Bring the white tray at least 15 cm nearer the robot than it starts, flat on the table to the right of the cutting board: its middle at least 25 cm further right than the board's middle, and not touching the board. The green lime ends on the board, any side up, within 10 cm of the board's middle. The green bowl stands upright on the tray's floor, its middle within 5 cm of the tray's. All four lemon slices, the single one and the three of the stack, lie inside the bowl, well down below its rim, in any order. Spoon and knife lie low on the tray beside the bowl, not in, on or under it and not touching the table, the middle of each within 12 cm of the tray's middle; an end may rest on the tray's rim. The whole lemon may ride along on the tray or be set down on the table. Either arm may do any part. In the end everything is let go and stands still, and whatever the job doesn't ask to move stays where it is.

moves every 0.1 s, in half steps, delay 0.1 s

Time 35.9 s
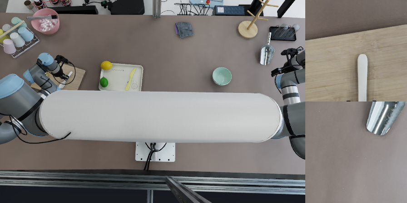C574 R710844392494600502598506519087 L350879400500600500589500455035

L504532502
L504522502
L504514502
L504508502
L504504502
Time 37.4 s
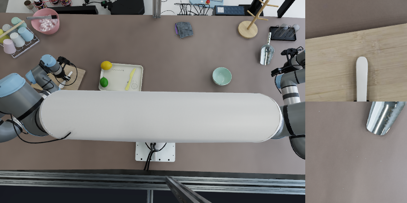C574 R710844392494600502598506519087 L351884400500600500589500455013

L502474500500500498487
L504448500500500500487
L524424501
L542406499
L540424500
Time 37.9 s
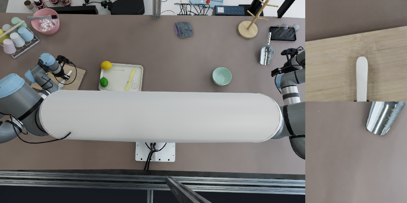C574 R710844392494600502598506519087 L351879400500600500589500455013

L532446500
L518470499
L510486499
L504494500
hold
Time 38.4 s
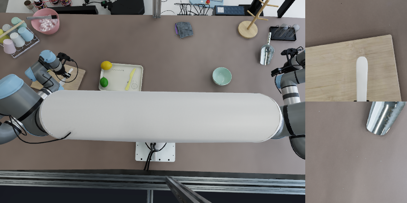C574 R710844392494600502598506519087 L356871400500600501589500455013

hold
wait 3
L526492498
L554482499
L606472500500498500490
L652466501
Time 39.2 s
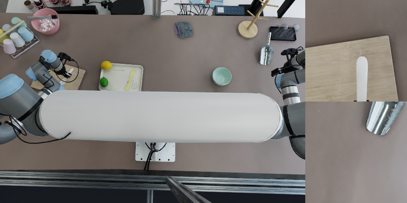C574 R710844392494600502598506519087 L358870400500600500590500455013

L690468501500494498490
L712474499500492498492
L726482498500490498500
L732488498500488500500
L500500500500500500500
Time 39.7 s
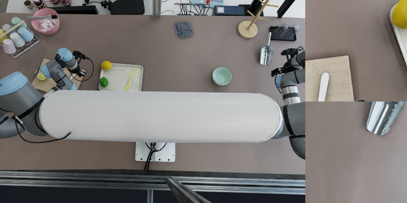C574 R710844392494600502598506519087 L385866401500600500591500458000

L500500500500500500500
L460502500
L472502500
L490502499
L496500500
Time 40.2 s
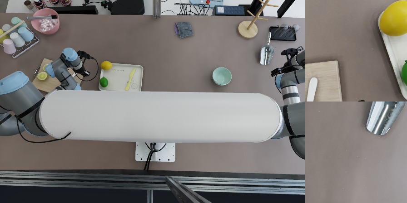C574 R710844392494600502598506519087 L389866401500600500591500459000

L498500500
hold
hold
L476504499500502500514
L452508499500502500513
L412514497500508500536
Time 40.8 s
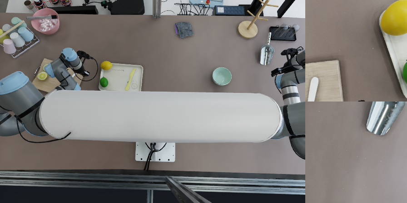C574 R710844392494600502598506519087 L388866401500600500591500459000

L376520497500514500536
L354534497500520500524
L341548496500522500522
L360558496500520500508
L381562495500516500500
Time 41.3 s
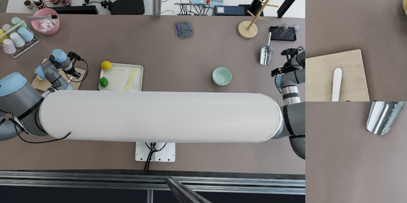C574 R710844392494600502598506519087 L370870400500600500588500452037

L420548497500510500500
L452534497500506500500
L474518498
L488510499
L494504500
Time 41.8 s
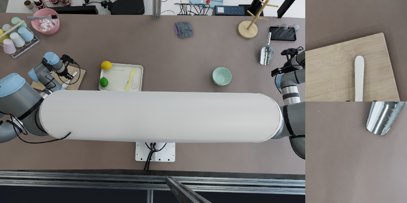C574 R710844392494600502598506519087 L358876400500600500585500447036

hold
hold
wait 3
L502516502
L500534502
L500542502
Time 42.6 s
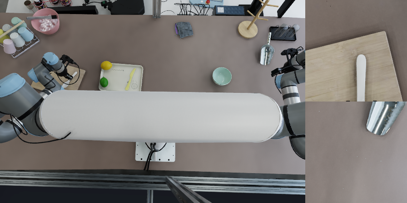C574 R710844392494600502598506519087 L358877400500600500585500447036

L502546502
L502540502
L502532502
L502522502
L502514500
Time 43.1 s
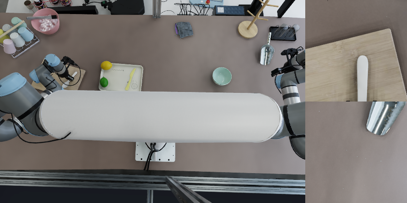C574 R710844392494600502598506519087 L357883400500600500585500447036

L502508500
L502504500
hold
hold
hold
L502500500500500500464
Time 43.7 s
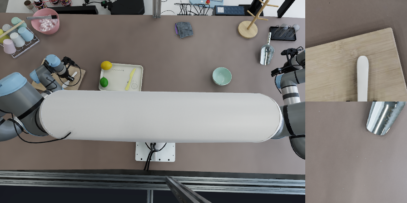C574 R710844392494600502598506519087 L357884400500600500585500447036

L502500500500500500464
L502500500500500500464
L500498500
L500498500500500500479
L500498500500500500487
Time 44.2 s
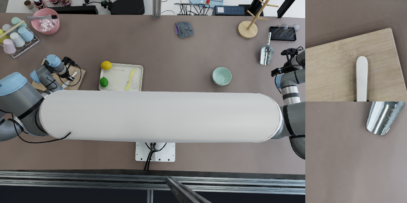C574 R710844392494600502598506519087 L358884400500600500585500447013

L502474500500500500487
L504448502500500500487
L522422503
L540406502
L538422500
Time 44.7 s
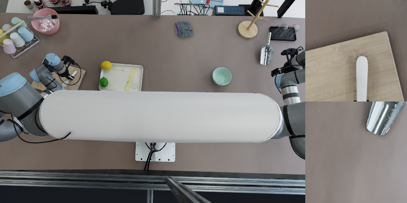C574 R710844392494600502598506519087 L359879401500600500585500447013

L530446500
L516468499
L506484500
L502492498
L500496498
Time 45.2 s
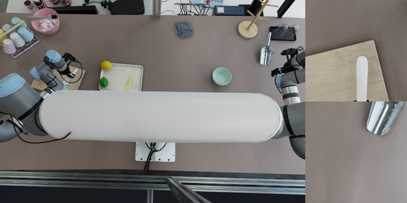C574 R710844392494600502598506519087 L363871401500600500585500447013

hold
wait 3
L524492501
L550482501
L600474500500498500490
L644466501500496500490
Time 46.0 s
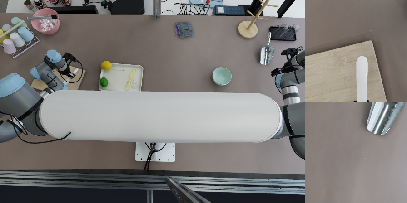C574 R710844392494600502598506519087 L365870400500600500585500447013

L678470499500490500490
L700474500500486500490
L714482499500484500490
L720488499500482500490
L724494497500480500490
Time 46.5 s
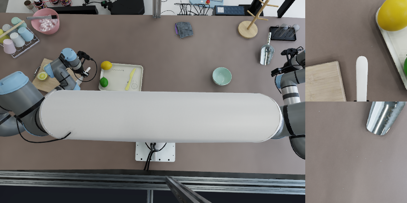C574 R710844392494600502598506519087 L391866401500600500588500452013

L726496496500480500490
L726498496500478500490
L726498496500478500490
L728500496500478500490
L726500496500478500490
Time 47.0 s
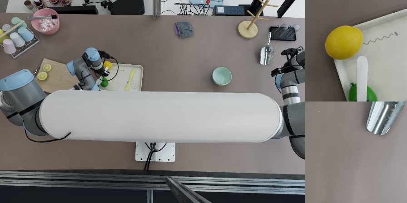C574 R710844392494600502598506519087 L424865400500600500592500462013

L726502496500480500490
L726504496500480500490
L714524495500484500490
L702546496500486500490
L660580496500490500490
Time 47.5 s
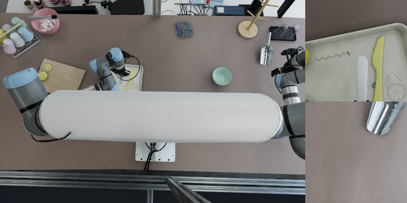C574 R710844392494600502598506519087 L457866400500600500596500472013

L622606497500494500490
L580608497
L548602497
L526582496
L514564497
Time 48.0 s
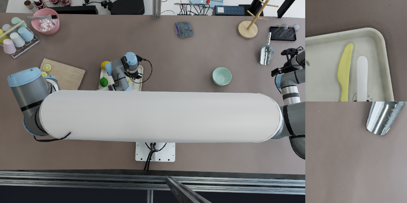C574 R710844392494600502598506519087 L474880400500600500597500475013

L510542497
L506526498
L506514498
L506508498
L506504500
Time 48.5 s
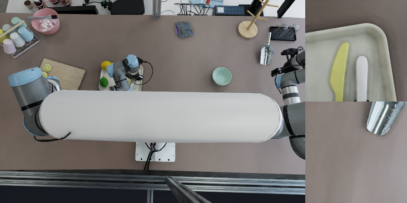C574 R710844392494600502598506519087 L475886400500600500597500475013

L504502500
L504502500
hold
hold
hold
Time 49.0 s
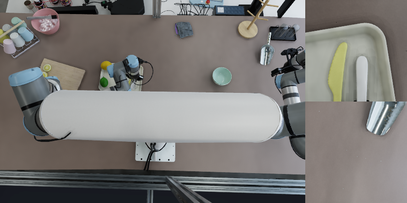C574 R710844392494600502598506519087 L475887400500600500597500475013

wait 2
R468504502500500500494 L500498500500500500514
R438506506500502502494 L500498500500500500512
R382512509498506506484 L500498500500500500512
R337518514498512508484 L500498500500500500512
R301522516497516512477 L500472500500500500506
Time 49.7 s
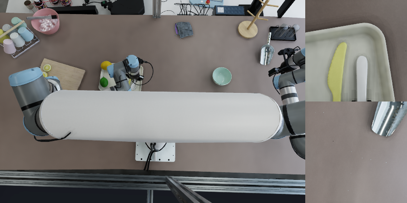C574 R703845393493600502598506518082 L475887400500600500597500475023

R277524517495520516479 L500446500
R267532518495522518476 L488410499
R261540518495524518478 L476382497
R275570516495524518476 L437390490500492500517
R288598513495524518479 L403406484500484500517
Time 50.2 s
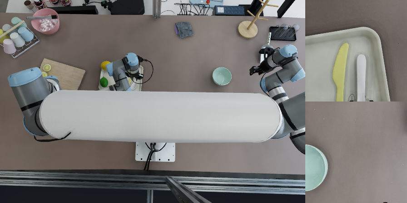C574 R671850396486599501599514507057 L475878399500600500597500475026

R332614510497518514481 L362440474500472500538
R372620506497514510484 L332468468500462500538
R416592503498508506491 L309490463500454500539
R450562501498504504495 L299502462500450500536
R474536502 L295510460500450500521
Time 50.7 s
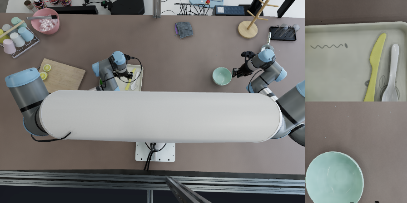C574 R647865398479598501598521498035 L454869396500600500599500489060

R488518501 L297514460500450500515
R494510500 L322514465500462500500
R496504500 L346514469500472500500
L393510478500482500500
L431506488500490500500
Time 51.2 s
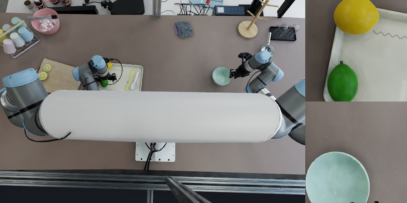C574 R645868398479598500598521497034 L427871390500600500599500512078

L462502494
L480500497
L490500499
L494500500
hold
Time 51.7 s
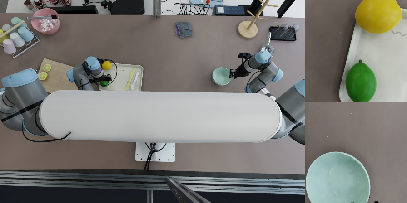C574 R645868398478598500598522497034 L420872389500600500599500515078

hold
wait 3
R507514516 L501518516
R514528529 L500534530
R510548533 L500558534
R504564532 L500574532500498500500
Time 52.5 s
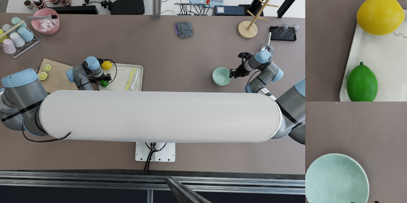C574 R646869399479598500598521497034 L420873390500600500599500515078

R497564524 L499574522
R493562514 L501570514
R492546506 L500552506
R494530502 L502534502
R496518500 L502520500
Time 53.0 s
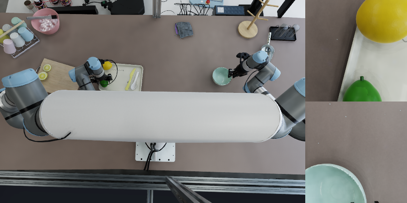C574 R646878402479598500598521497034 L419883394500600500599500516078

R498510500 L502510500
R498506500 L502506500
R498504500 L502504500
hold
hold
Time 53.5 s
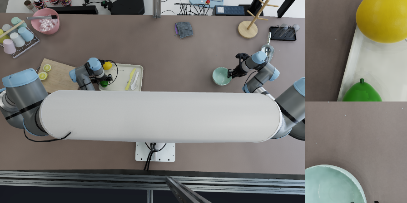C574 R645879402479598500598521497034 L419885394500600500599500516078

hold
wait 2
R500498500500500500466 L500498500500500500460
R500498500500500500466 L500496500500500500460
R500496500500500500466 L500496500500500500460
R500496500 L500494500
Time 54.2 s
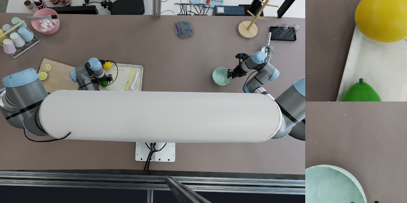C574 R645879402479598500598521497029 L420885394500600500599500516071

R500496500500500500477 L500492500500500500460
R502496500500500500491 L500492500500500500460
R502478500500500500494 L500476500500500500460
R502462500500500500494 L498458500500500500460
R490432501500500500494 L488430503
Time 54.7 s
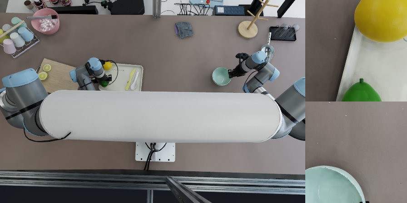C574 R645878402479598500598521498006 L420884394500600500599500516057

R480410501 L478406503
R460406500 L458402505
R444410499 L442406505
R452434499 L450432505
R464458500 L462456502
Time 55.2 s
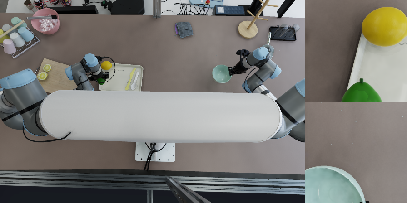C574 R641866403479598500598521497006 L416872394500600500599500516057

R478476501 L476474501
R486488501 L488486501
R492494500 L492492500
R496498502 L496496500
L498498500
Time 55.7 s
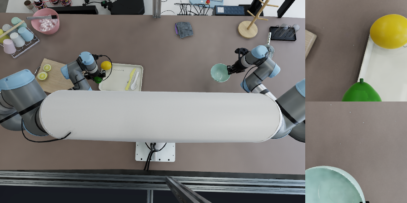C574 R638862402479598500598521497006 L413868395500600500599500516057

hold
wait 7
R470496500 L476490501
R442490499 L452480505
R390486501 L404468508500504500490
R348482501 L366458512500508500490
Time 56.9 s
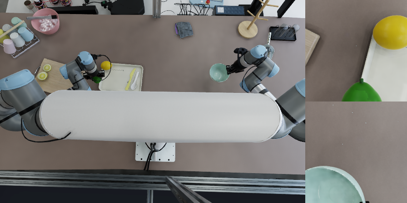C574 R635862403479598500598521497006 L410867395500600500599500516057

R314484501 L333460514500512500490
R292488503 L309464516500516500490
R278492501 L297474516500518500490
R272494502 L287484517500520500490
R270496500 L283492515500520500490
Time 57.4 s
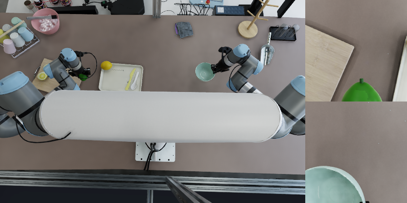C574 R608860403479598500598521497006 L386861397500600500600500510057

R268496500 L281496515500520500490
R268498500 L294518514500518500490
R268498500 L306538514500516500490
R268500500 L348570509500510500490
R268500500 L384598507500506500490
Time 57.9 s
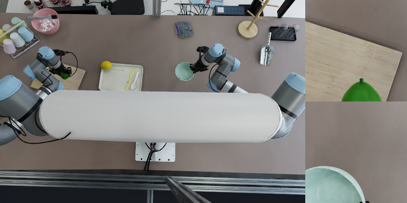C574 R574860404479598500598521498006 L355863400500600500600500500057

R268500500 L426600502
R268500500 L456594501
R268500500 L478576501
R268498500 L490560501
R268498500 L494540500500502500519
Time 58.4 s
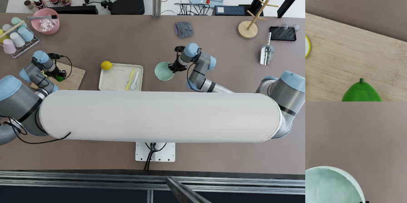C574 R539860405479598500598521498006 L343876401500600500600500498057

R268498500 L498524500500502500519
R268498500 L498512500500500500519
R268498500 L500504500500500500519
R268498500 L500470500500500500515
R268498500 L498436500
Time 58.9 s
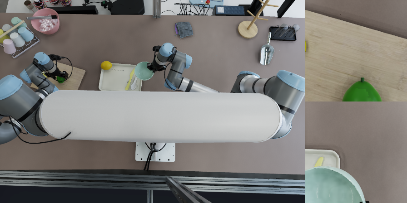C574 R505860405479598500598521497006 L343880401500600500600500497076

R268504500 L481400511
R270510500 L463374520
R300536498 L421400545
R328562498 L386434565
R380578497 L359496581
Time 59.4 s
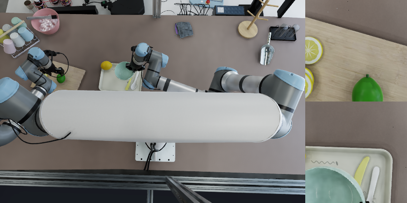C574 R472863406479598500598521497006 L339867403499600500600501497076

R424586497 L341546592
R458566497 L353574583
R478544495 L372586572
R488524497 L411568549
R492510496 L444546531
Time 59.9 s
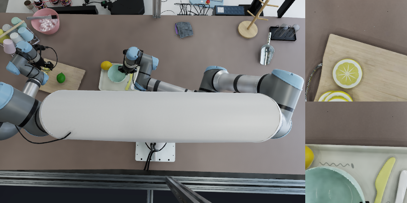C574 R460873406479598500598521497006 L318872415499600500600501497076

R494504496 L469526518
R496500496 L485512509
R496500498 L494504504
hold
hold
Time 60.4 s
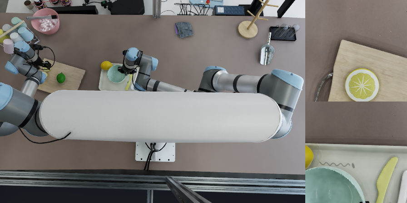C574 R460874406479598500598521497006 L312877418499600500600501497076

hold
hold
hold
hold
hold
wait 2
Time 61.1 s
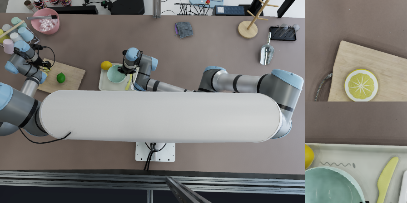C574 R459874406479598500598521498006 L312877419500600500600500497076

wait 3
R500512498 L499516518
R500524496 L502532536
R500530496 L502546536
R498532496 L504552532
R498524496500500500520 L503548522
R496516498500500500521 L503542512
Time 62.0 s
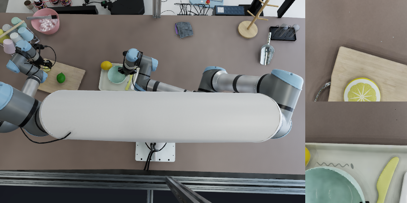C574 R460877405479598500598521497006 L312881422500600500600500498076

R498510498500500500521 L502528508
R498506498500500500521 L502518504
R498502498500500500512 L502510504
L500504502
hold
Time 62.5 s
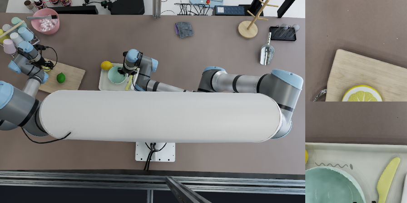C574 R459879405479598500598521497026 L312885423500600500600500498076

hold
hold
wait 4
R510470499 L500500500500500500460
R518440499 L500500502500500500460
R560406494 L500500502500500500460
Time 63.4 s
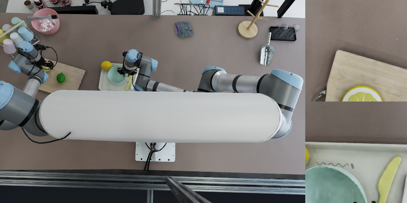C574 R459878405479598500598521498026 L312886423500600500600500497076

R602384494
R652390489500500500505 L500500500500500500460
R689402481500500500505 L500500500500500500460
R717420475500500500511 L502476500500500500460
R733430472500500500511 L504450498500500500460
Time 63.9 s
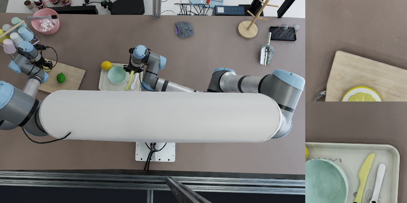C574 R474863403478598500598522498027 L313886423500600500600500497059

R741438469500500500511 L524424497
R743440469500500500509 L542406491
R729446470500500500505 L540422492
R711450473 L532444494
R655462481 L518466495
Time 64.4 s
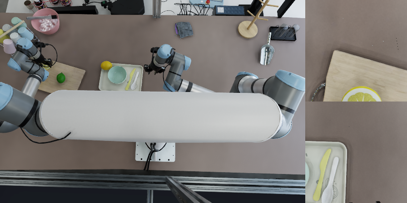C574 R508853399478598500598522498040 L316876423499600500600501497059

R603474488 L508482496
R560486492 L504492498
R532492498 L502496498
R518496499
R510498501
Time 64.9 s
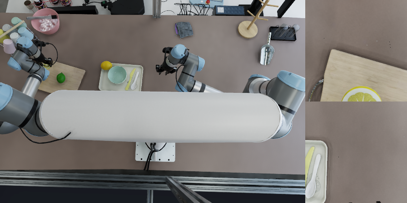C574 R524849397478598500598522498040 L318873423499600500600501497059

hold
hold
R496502502
R494502500
R494502500
R494502500
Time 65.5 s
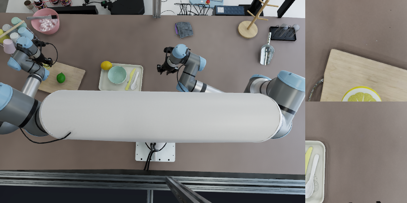C574 R525849397478598500598522498040 L318873422500600500600500497059

R494500500
hold
hold
hold
hold
